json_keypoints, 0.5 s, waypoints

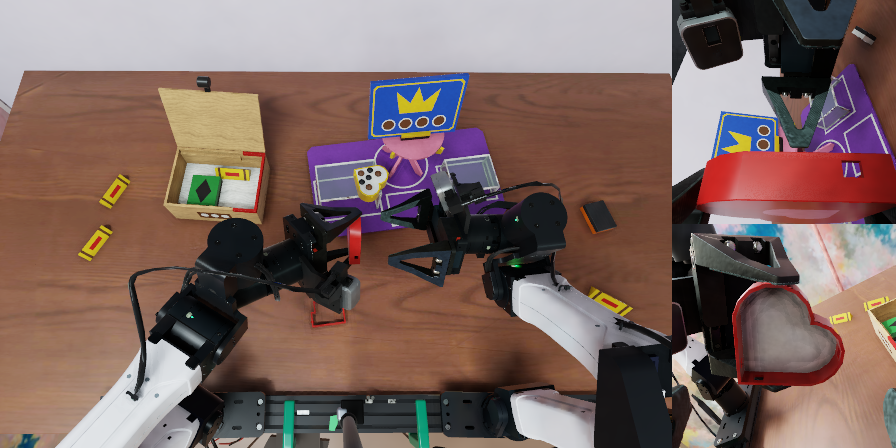R 252 -51 250, -2 100 0, 87 2 -50, 92. L 249 9 262, 47 -85 -26, -51 -1 -86, 68. Camera 67 36 793, 35 -1 -94, 0 -100 1
{"right": {"points": [254.7, -171.3, 249.7, 203.8, -52.4, 277.7, 300.9, -50.4, 221.9]}, "left": {"points": [193.4, 110.5, 293.5, 226.9, 8.5, 224.0, 271.8, 9.7, 300.2]}}

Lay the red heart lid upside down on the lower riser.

{"right": {"points": [257.6, -121.1, 246.0, 206.2, -3.4, 278.6, 302.3, 0.9, 219.8]}, "left": {"points": [193.7, 110.1, 292.8, 237.4, 8.4, 240.8, 261.5, 9.0, 281.5]}}
